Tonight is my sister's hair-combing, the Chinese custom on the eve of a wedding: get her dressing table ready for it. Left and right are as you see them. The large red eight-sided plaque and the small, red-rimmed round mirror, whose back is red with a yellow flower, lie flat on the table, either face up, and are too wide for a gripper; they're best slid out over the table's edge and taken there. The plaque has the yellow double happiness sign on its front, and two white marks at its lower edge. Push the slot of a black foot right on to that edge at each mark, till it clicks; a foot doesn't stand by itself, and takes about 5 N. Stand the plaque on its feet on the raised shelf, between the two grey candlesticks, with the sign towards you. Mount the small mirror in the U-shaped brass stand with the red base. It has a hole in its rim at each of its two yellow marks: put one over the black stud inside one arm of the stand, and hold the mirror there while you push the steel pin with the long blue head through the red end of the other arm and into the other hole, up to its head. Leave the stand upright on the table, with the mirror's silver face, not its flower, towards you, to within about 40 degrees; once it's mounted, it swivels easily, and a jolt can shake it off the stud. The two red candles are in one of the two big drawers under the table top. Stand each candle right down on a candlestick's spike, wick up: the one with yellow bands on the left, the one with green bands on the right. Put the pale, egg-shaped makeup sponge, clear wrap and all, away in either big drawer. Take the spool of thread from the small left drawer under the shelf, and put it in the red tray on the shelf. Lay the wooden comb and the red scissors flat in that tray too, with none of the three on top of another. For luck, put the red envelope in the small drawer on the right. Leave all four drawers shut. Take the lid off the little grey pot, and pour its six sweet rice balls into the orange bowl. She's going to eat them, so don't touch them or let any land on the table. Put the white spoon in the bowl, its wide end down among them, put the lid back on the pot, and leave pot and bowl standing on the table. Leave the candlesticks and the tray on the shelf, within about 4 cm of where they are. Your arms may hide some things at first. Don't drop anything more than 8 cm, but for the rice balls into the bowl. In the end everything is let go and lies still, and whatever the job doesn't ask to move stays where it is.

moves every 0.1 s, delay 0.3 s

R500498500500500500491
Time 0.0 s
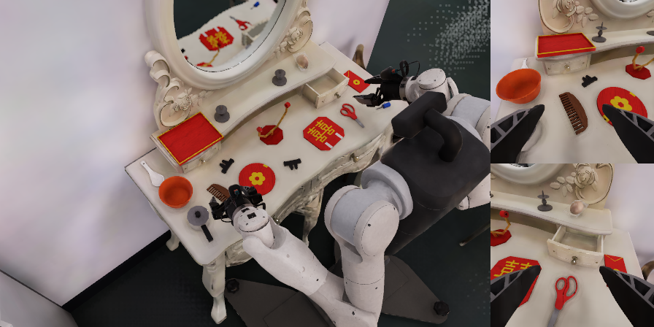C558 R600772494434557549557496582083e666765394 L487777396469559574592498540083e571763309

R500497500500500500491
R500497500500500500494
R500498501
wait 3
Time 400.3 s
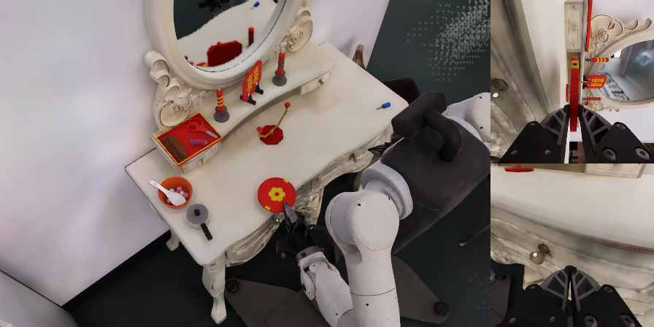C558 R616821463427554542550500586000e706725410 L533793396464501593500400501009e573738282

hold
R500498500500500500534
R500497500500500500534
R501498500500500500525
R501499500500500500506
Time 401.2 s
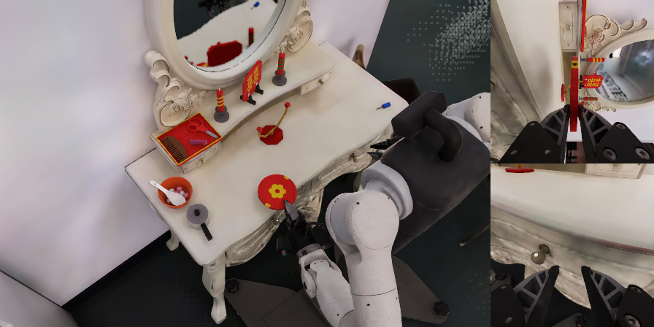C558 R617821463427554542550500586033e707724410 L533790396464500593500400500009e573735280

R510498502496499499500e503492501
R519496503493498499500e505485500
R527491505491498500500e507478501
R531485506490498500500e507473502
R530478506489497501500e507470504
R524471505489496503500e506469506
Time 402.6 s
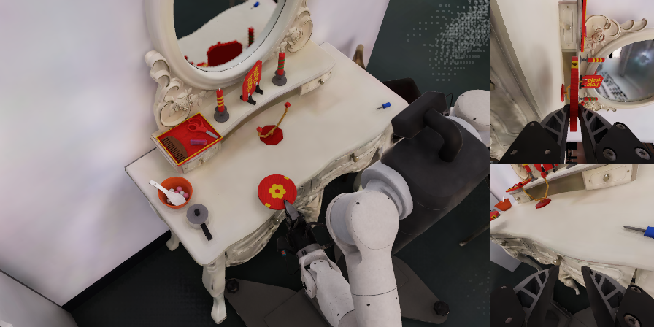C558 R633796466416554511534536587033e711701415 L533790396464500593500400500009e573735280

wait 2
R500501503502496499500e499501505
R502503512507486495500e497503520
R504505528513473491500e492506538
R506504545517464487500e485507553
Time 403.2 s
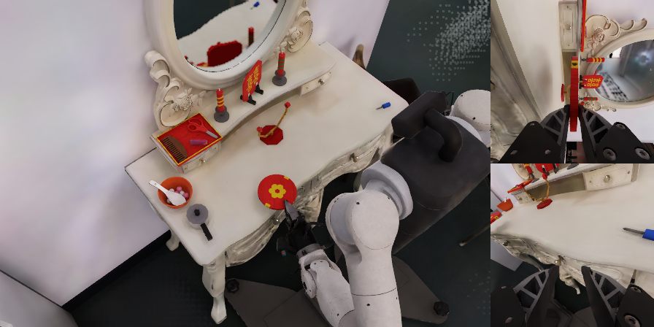C558 R633795466416554509533536587033e710700417 L533790396464500593500400500009e573735280

R509500561520462483500e478505559
R509493570520464481500e473502558
R506487571517470481500e471500551
R502483562514478485500e473499540
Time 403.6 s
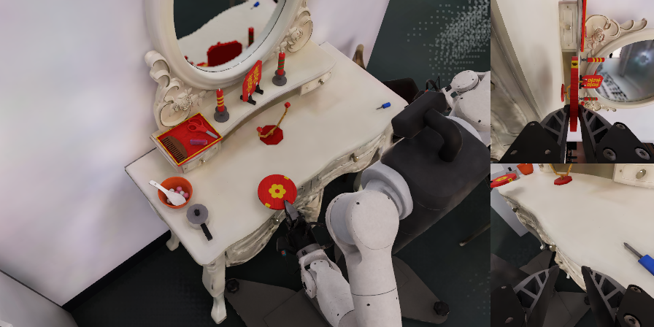C558 R635797477427567486497517599033e706702432 L533790396464500593500400500009e573735280

R501486541509488491500e483498523
R501494518504496496500e493500508
R502499504
hold
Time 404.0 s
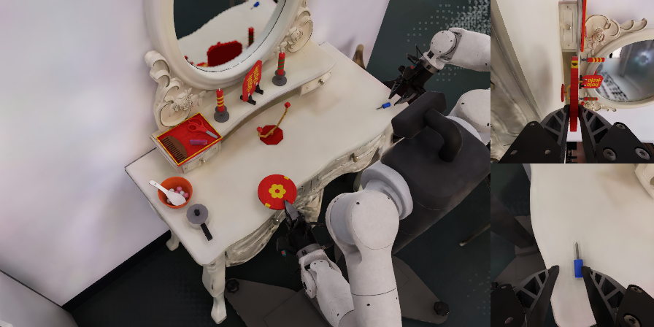C558 R637793502452585478460501592033e696702450 L533790396464500593500400500009e573735280

hold
hold
hold
hold
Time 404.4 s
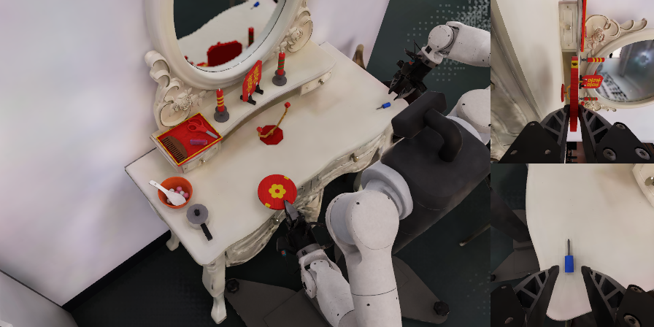C558 R637792504454587479458500591033e694702452 L533790396464500593500400500009e573735280

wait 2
R498505500
R497509499500498500500
R496510499
R497509499500498499500
R497509499
R497508499
R498507499500499500500
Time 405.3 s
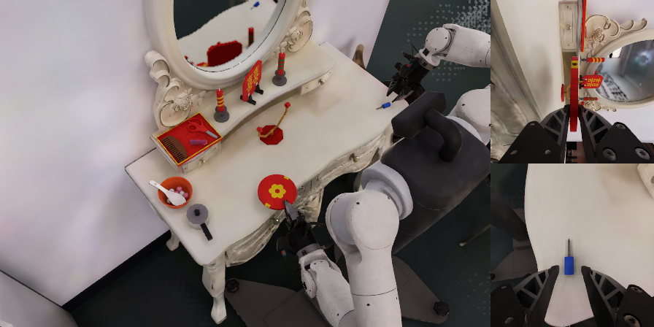C558 R636794504455587478457500590033e693702454 L533790396464500593500400500009e573735280

R498506499
R498506500500499500500
R498506500
R499504500
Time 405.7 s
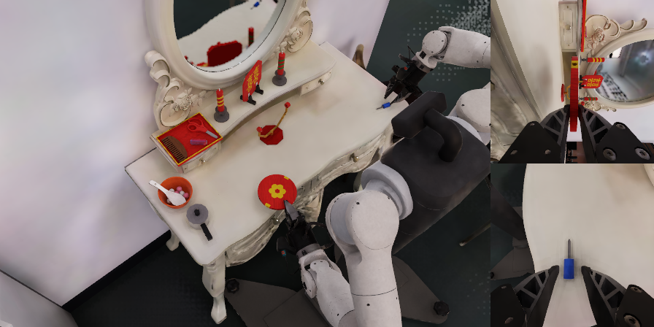C558 R635797504456587478455500589033e691702455 L533790396464500593500400500009e573735280

R500503499
R499504499
R498505499
R497505499
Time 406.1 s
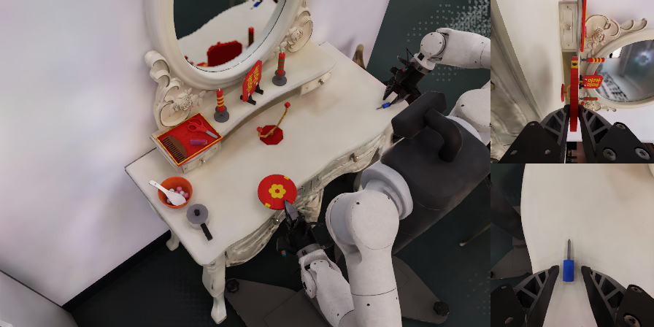C558 R634799503456587478454500589033e690702456 L533790396464500593500400500009e573735280

R498505499
R498505499
R498505499
R498505499
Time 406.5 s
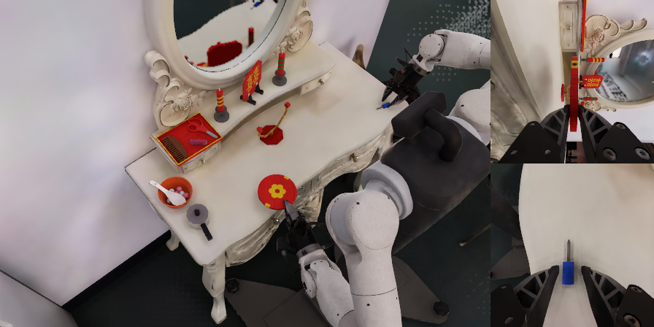C558 R633800503456587478454500589033e690702457 L533790396464500593500400500009e573735280

R499504499
R499503500500499500467
R499501500500500500467
R500501500500500499480
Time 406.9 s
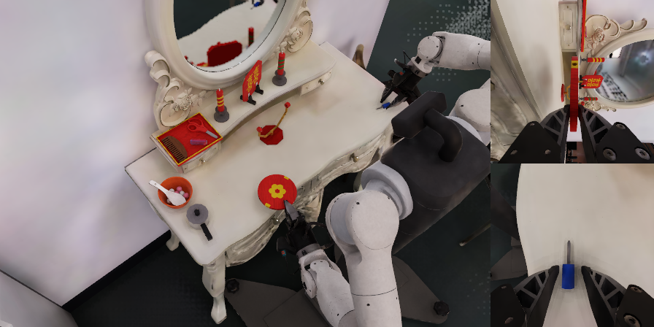C558 R632802503456587478454500589033e689702458 L533790396464500593500400500009e573735280

R500500500500500500486
R500500500500500500486
R501501500500500500486
hold
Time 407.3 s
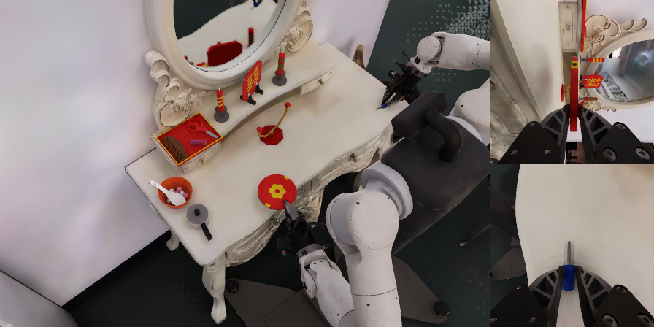C558 R632802503456587477454500589015e689702458 L533790396464500593500400500009e573735280

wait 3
R500480500
R500460500
R495467504
R494487504
R498498500
R498498500
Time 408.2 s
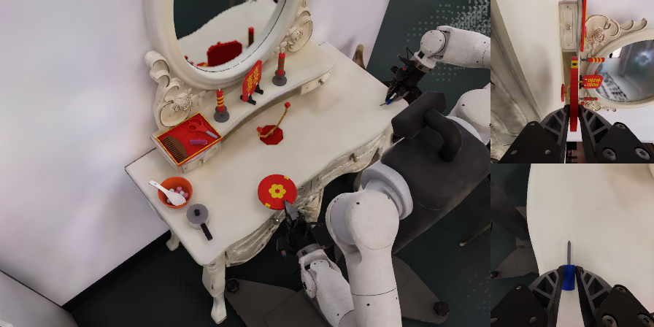C558 R633795502457587477454501589015e692702455 L533790396464500593500400500009e573735280

R498498501
R498498501
R498498501
R498498501
R498498501
R498498501
R498498501
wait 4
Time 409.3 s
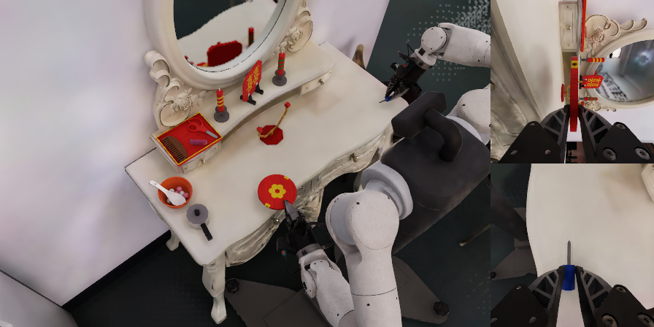C558 R632793503456587477454500589015e692702454 L533790396464500593500400500009e573735280

L500500501500501501492e498500500
L501499503498504504492e494499499
L502498505496507508492e489498497
L503496507494509512492e484497497
L503496509493512517492e478497496
L502495511492515521492e473496497
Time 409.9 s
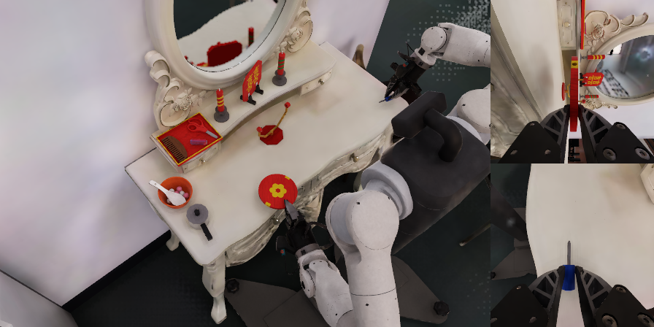C558 R632793503456587477454500589015e692702454 L533790397467501594502400501009e572735280

L501496511491516525492e470494497
L500494511491516528492e467492498
L497494511491517531492e464490499
L494491512492517534492e461488502
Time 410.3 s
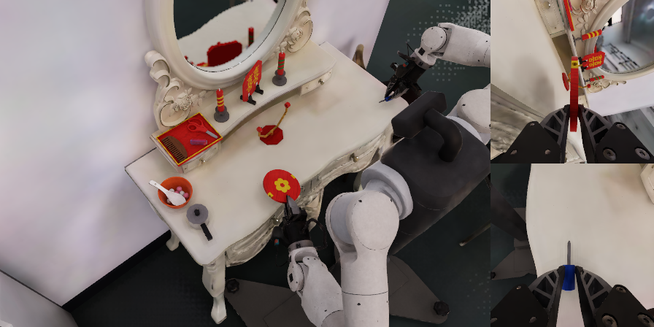C558 R632793503456587477454500589015e692702454 L535789400486506599531406511009e562733279

L492488514493517537492e459486504
L491484516496517539492e459485506
L490479518499517540492e459483509
L491474520501517541492e460481511
